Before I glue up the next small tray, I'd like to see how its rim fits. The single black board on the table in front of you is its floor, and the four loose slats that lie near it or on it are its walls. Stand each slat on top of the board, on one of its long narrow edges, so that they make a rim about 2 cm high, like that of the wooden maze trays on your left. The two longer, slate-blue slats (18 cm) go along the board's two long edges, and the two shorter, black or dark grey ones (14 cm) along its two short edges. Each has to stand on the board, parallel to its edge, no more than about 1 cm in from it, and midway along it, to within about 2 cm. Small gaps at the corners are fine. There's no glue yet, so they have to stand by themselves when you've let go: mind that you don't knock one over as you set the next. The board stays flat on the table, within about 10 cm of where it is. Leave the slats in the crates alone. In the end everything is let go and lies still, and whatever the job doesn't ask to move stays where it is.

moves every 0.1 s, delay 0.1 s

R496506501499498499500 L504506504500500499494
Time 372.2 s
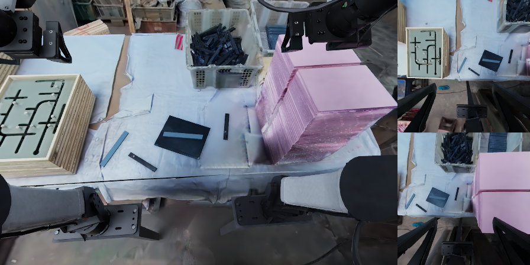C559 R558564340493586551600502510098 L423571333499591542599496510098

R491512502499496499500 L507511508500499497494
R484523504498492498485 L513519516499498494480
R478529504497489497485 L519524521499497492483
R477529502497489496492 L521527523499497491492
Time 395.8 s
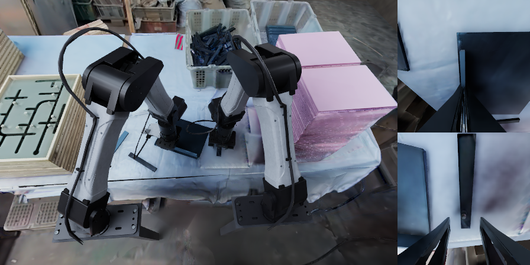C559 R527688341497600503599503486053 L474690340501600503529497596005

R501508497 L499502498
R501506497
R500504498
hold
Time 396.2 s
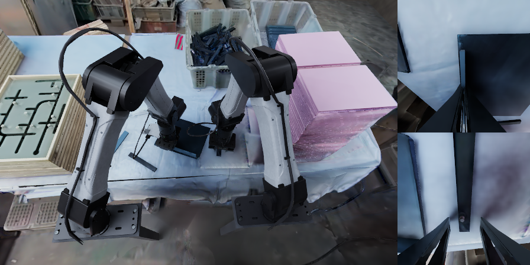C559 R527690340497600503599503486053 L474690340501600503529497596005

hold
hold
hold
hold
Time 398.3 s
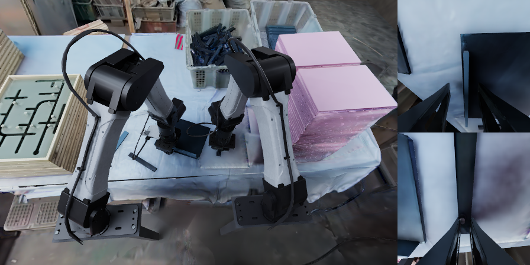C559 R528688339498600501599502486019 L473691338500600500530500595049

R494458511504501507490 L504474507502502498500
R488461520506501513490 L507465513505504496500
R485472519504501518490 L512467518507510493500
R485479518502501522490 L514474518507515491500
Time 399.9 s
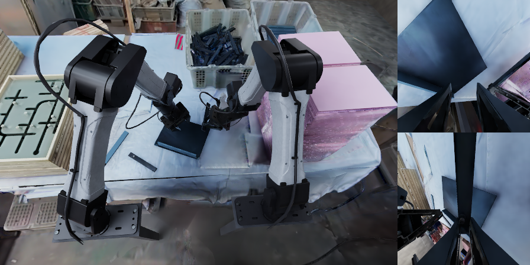C559 R512671361433572516571569487019 L491675360542590509575460553043

R498492506501500506490 L522493514507526486500
R500494505500500505490 L522492516507526486500
R501494505500500504490 L522490517508526485500
R501494505500500504490 L522490517509525485500
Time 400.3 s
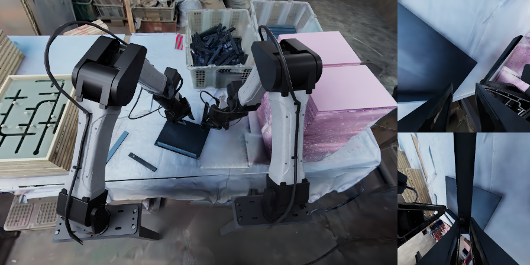C559 R511670361431570516569571488019 L497673366554584502579449532041

R501495504500500503490 L522491516509524485500
R500497501 L520492514508522486500
L517493511507519488500
L514493509506516489494
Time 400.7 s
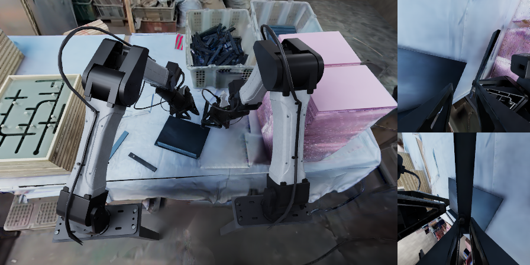C559 R511669362429568516567573487019 L503671371563577494577437511039

L513494508505514490494
L512494508505512491500
L511495508504511492500
L509496506503509493500
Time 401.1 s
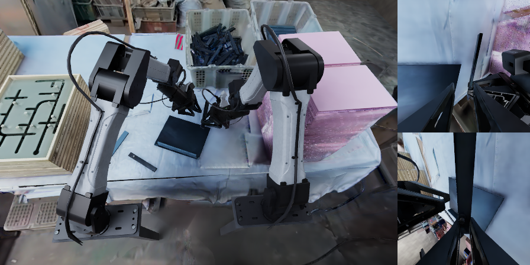C559 R511669362429568516567573487019 L506670373567573490574433500035

L509496506504508492500
L509497506503508493500
L507498504502506494500
L506498503502504495500
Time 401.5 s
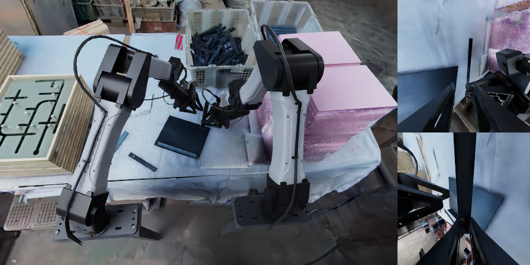C559 R511669362429568516567573488019 L508669375569571487571430494035

L504498501501502496500
L503499500500502496500
L503499500499501497500
L503499500499501497500
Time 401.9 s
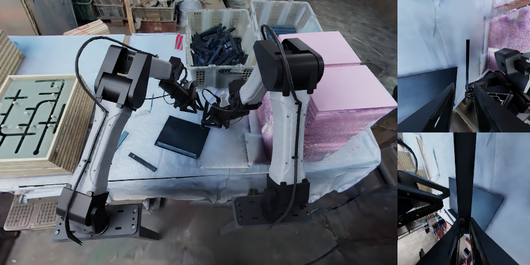C559 R511669362429568516567573488019 L508669375570570487570429492035

L503499501
hold
hold
hold
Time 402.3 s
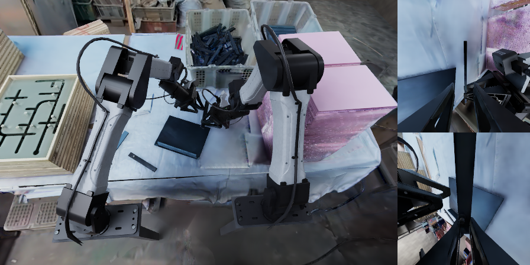C559 R511669362429568516567573488019 L509669375571569486568427492035

hold
hold
L506505501
L512509501
L518512500
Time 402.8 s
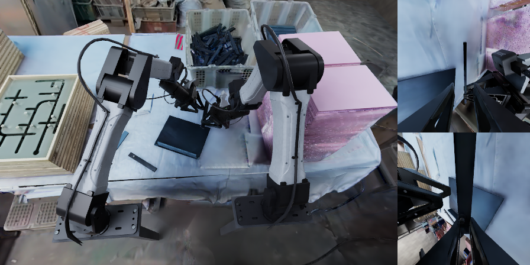C559 R511669362429568516567573488019 L509670376571569487568427492035

L521513500499500501500
L519508499499501501491
L515503497500501501491
L509500498
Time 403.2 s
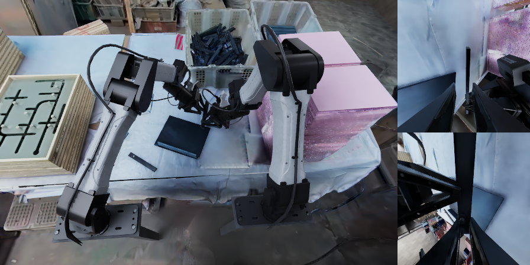C559 R511669362429568516567573488019 L513673376571569486568427492027

L506500498
L506499498
L506499498
L506500498500500501490
L504500498500500501490
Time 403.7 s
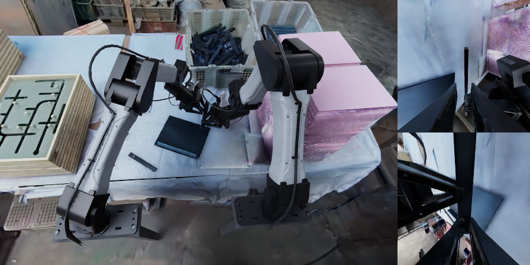C559 R511669362429568516567573488019 L514673376571568485568427492019

L501500499500500501495
hold
hold
hold
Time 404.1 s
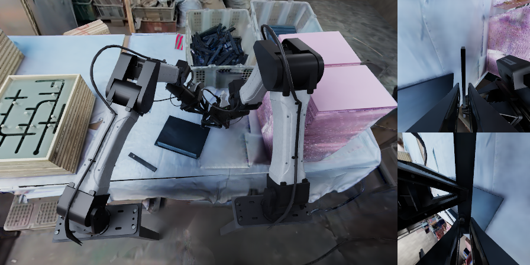C559 R511669362429568516567573488019 L514673376571569486569428492017

L499499500500500500483
L499499500500500500483
hold
hold
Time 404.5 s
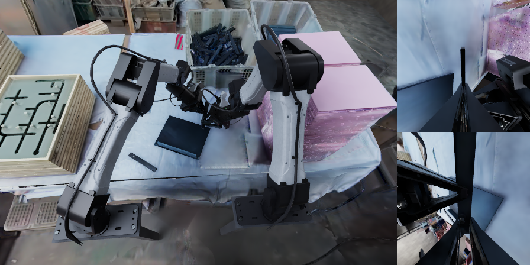C559 R511669362429568516567573488019 L514673376571569486569428492004

hold
R500500500500500500536
R500500500500500500536
R501500500500500500525
hold
R504496499
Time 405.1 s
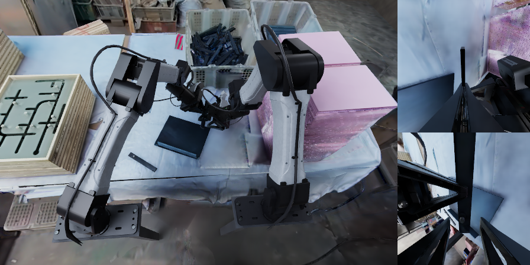C559 R511669362429568516567573487053 L514673376571569486569428492004

R507492498
R516483498 L495499499500501501497
R522472498 L490500498501501504497
R519469501505499501500 L476502498503502509497
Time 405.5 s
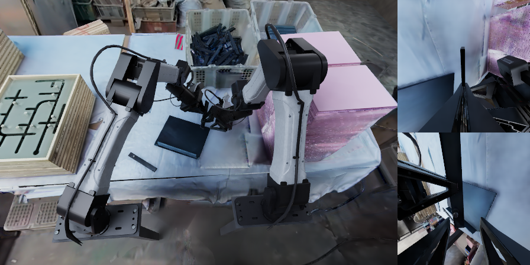C559 R518666361430570515568571483053 L513675374569571484571430493004

R513472500506498502500 L463502498505503514497
R505482494504497502500 L466497503506502512497
R501489492502497502500 L462493508509503513497
R498492493501498502500 L459493506509504515497
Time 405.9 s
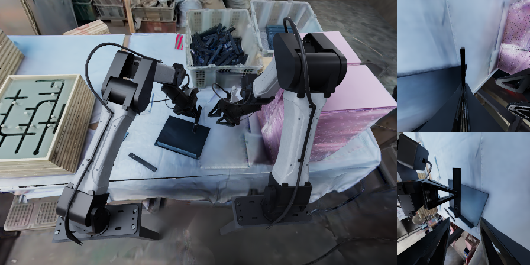C559 R521662362431570517569571486053 L502677372558580484579440490004

R497492494501498502500 L460495503508504515497
R497492494501499503500 L457497503509504517497
R497492495501499503500 L454498502508504518497
R497493496 L457498502508504517497
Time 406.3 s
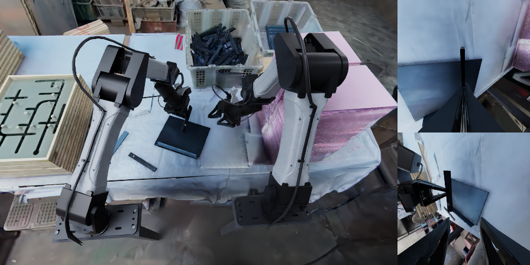C559 R520661361430569516568572487053 L490678370544589486587454484004

R498495499 L455497504509504517497
R499497499 L452498502508505519497
L456497503508504517497
L455497504509504518497
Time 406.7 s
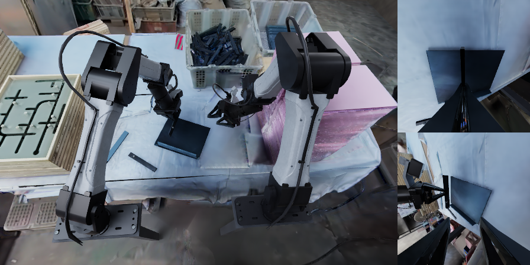C559 R520660360429568516567573487053 L477680368528595488593470479004

L453497504509504518497
L456496503508504517497
L460499503508504517497
L466501502507504516497
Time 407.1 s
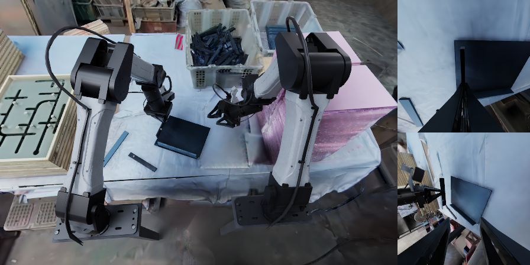C559 R520660360429568516567573488053 L466681367513599493595486474004

L473501502506503513497
L483503502505502509497
L491503504504501506497
L496502504503501504497
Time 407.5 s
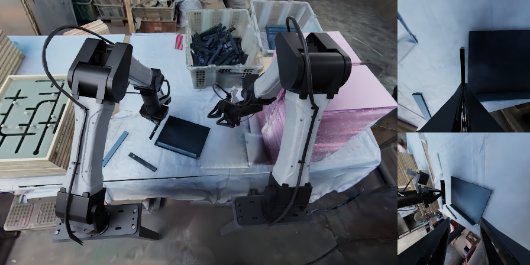C559 R520660360429568516567573488053 L462684367506600496595493471004

L499504502503501503497
L500506501502501503497
L501508497
L503509497
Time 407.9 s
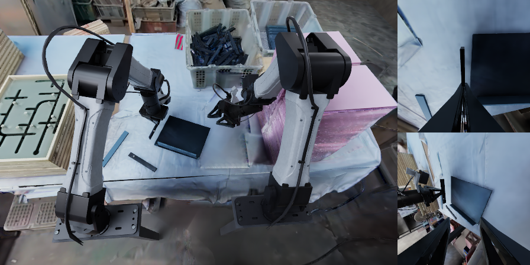C559 R520660360429568516567573488053 L462684368505600498595495471004

L505511496
L504511495
L502511494
L500511494
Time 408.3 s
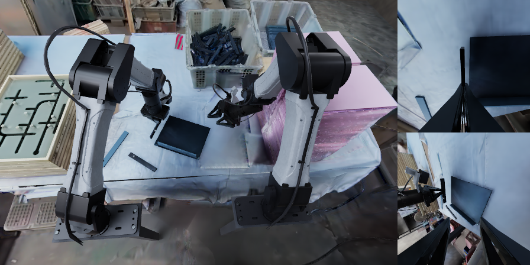C559 R520660360429568516567573488053 L463684368505600499595495469004

L499511494
L499511494
L500511494
L500510493
L500507495
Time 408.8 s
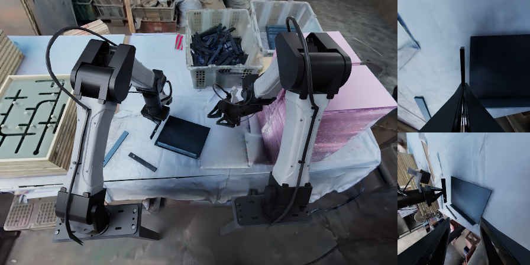C559 R520660360429568516567573488053 L463686367503600498595496470004

L499503498
hold
hold
hold
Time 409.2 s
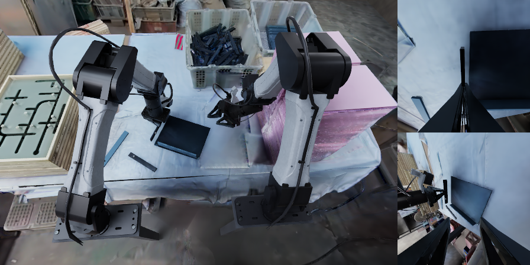C559 R520660360429568516567573488053 L463687367502600498595497470004

L502500499
L505500499
L509501497
L511502495
L511502495
L507502496
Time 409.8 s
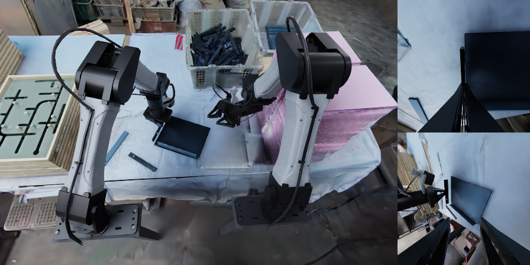C559 R520660360429568516567573488053 L466687366502600498595497469004

L505503497
L504505497
L503505497
L502506497
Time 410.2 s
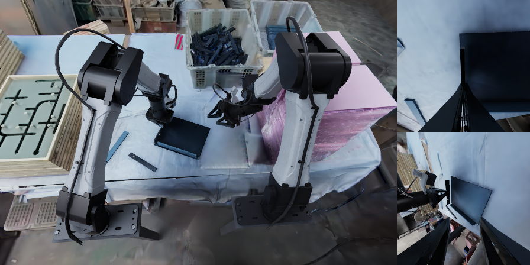C559 R520660360429568516567573488053 L467688366503600498595497470004

L501505498
L501505499
L501503499
L501502500
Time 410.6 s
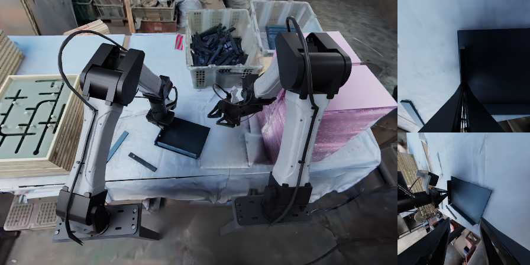C559 R520660360429568516567573488053 L467690365502600498595497470004

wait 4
L501502500
L501503501
L501503501500500500540
L501501501500500500540
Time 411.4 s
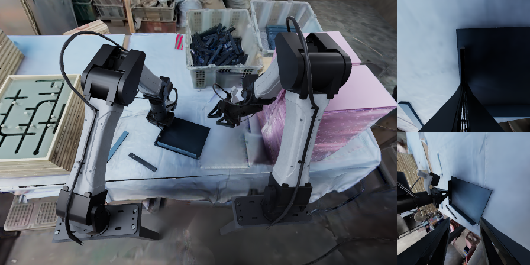C559 R520660360429568516567573488053 L467691365502600497595497470030

L501501502500500499531
L501499503501500499508
L501498504
L501498503
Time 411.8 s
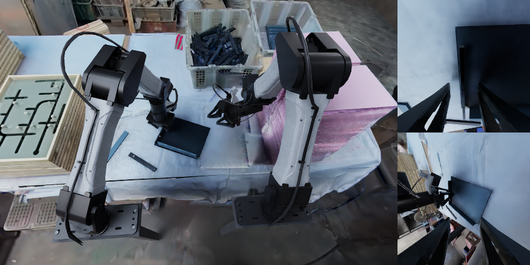C559 R520660360429568516567573488053 L467691365502600497595497470049

L501498502
L501498502
L501497502
L500496502
L500487502
L500479502
L499471499501496500500
L499464497503492500500
R495501501500499500500 L498467491504484499500
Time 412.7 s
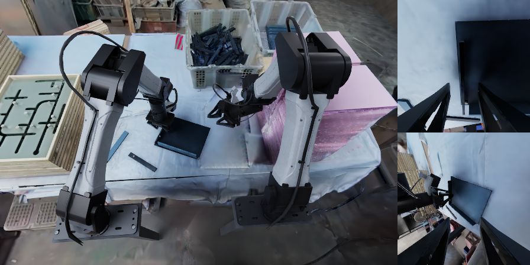C559 R520660360429568516567573488053 L467688363502600496596497472049

R491501502 L496476483503479499500
R476502506500496500500 L495485478501476499500
R464503508499494500500 L495489478501476499500
R460503510500493500500 L497488485502479499500
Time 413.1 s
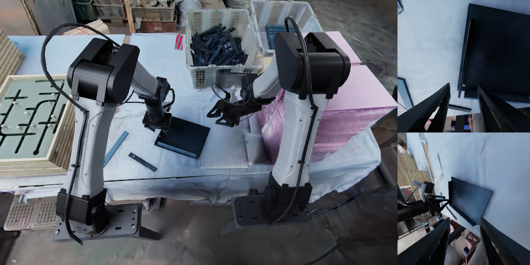C559 R516659362428568516567573491053 L464685355502600496600498492049

R460508508498494500491 L498487487502481499500
R460514506496495499491 L499487488502481499500
R455514507496494499495 L498487486502481499500
R467513504497495499500 L500488491503486499500
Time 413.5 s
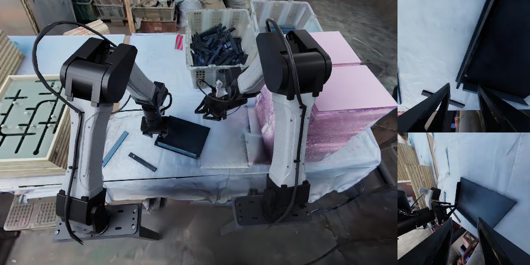C559 R503658366427567512568574497045 L462684350502600497599498511049

R468513504496495499495 L500488491503486499500
R465515503495495499495 L500489490503485499500
R457515506496494499500 L499489486502482499500
R466514500496495499500 L499489490502486499500
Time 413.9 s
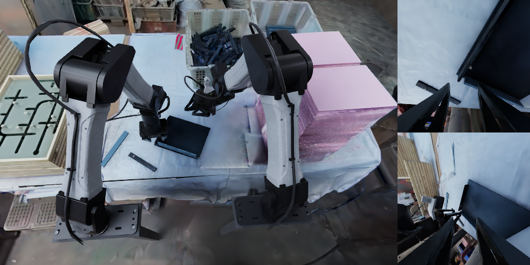C559 R490659370426567507567574501040 L461684345502600498596498527049

R467514500496495499495 L499489489502485499500
R465516502496495498495 L499489488502484499500
R461516505497494498500 L499489485502483499500
R463516501497494498500 L498490482502479499500
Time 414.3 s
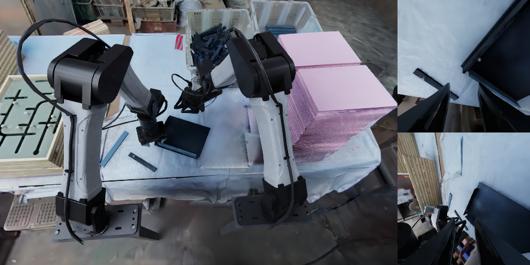C559 R479659372426567503567574505036 L459683340502600499591499542049

R470516499497495498500 L498490479502476499500
R482516498496497498500 L497491475501473499500
R490516496496498498500 L497491474501472499500
R494515495496499498500 L496491474502471499500
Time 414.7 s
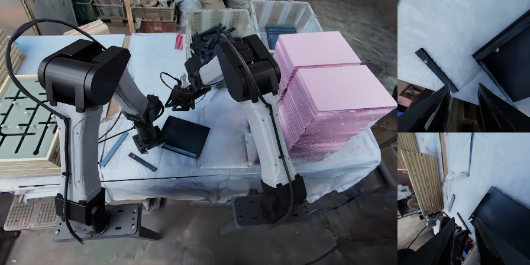C559 R475659374426567501567574506036 L457683331502600499578499563049

R495515494497499499500 L496491475502471499500
R495515494497499499500 L496494475501472499505
R495515494497499498500 L496496477501474499505
R496512494497499499500 L498496484501480499500
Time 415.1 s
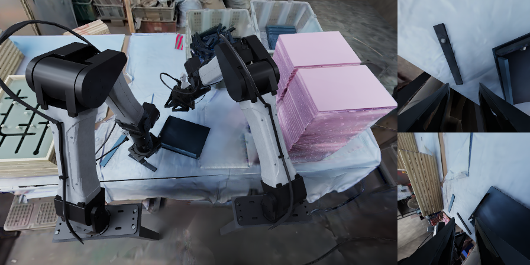C559 R474662373427568499568573505036 L455683323501600500558499581054

R497507496 L500500490501486499500
R499502499 L501503496502491499500
L501506495501494499500
L499508490499495500500
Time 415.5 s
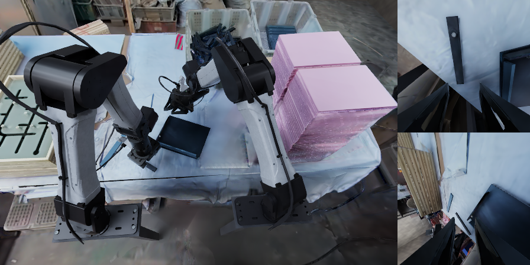C559 R473663372427568499568573505036 L455683323502600504551495586054

L498509487497497500500
L498509488497498501500
L499509490
L499510491
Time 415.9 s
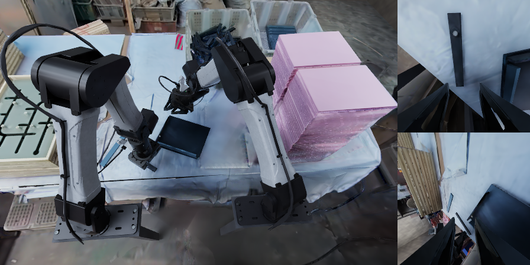C559 R473663372427568498568573504036 L455686322502600503548496587054

L499507492
L499504493
L499501495
L499501495
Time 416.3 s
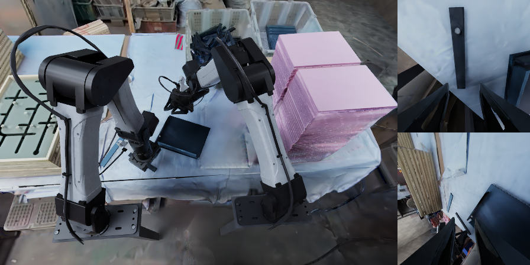C559 R473663372427568498568573504036 L455688321502600502548497588054

L499501495
L499501495
L499501495
L499500496
L499500498
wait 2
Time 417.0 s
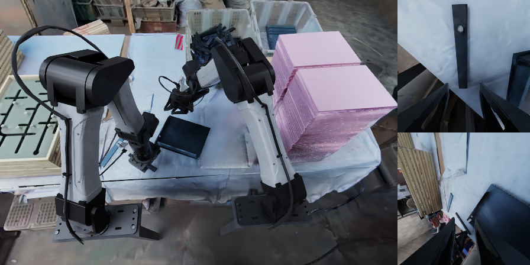C559 R473663372427568498568573504036 L455688320501600502548498588054

hold
L499503500
L499506500
L499506499
L498506500
L498507501
L498507501
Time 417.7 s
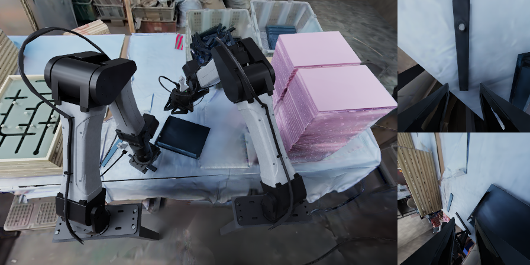C559 R473663372427568498568573504036 L454690320501600502548498588054

L498507501500499500500
L498507503
L498506504
L498506504
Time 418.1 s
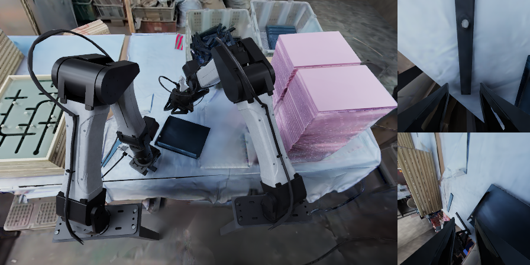C559 R473663372427568498568573504036 L454693318501600501548499588054

L498507505
L499505506
L499505505
L500500500500500500500
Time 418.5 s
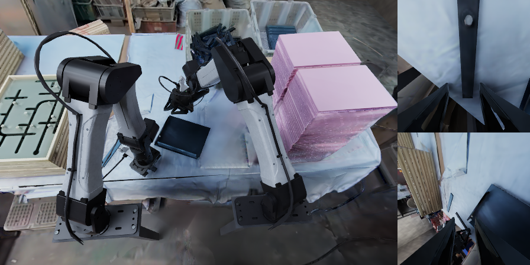C559 R473663372427568498568573504036 L454694318501600501548499588054

hold
L499499500
L499498500
L499497500
L499496500
L499495501
L499495502
L499496503
L500496503
L499498500500499500482
